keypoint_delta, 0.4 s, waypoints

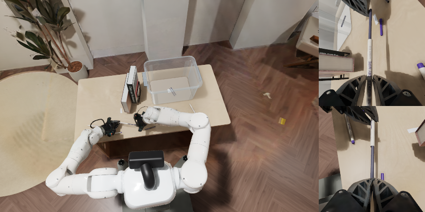R -174 1293 540, -54 84 8, 17 1 99, 4. L -310 1296 558, 54 58 61, -11 77 -63, 9. Camera 1360, 0 88 47, 100 0 0

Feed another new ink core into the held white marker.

R464500506501500504499500496 L500501501501493505499507494
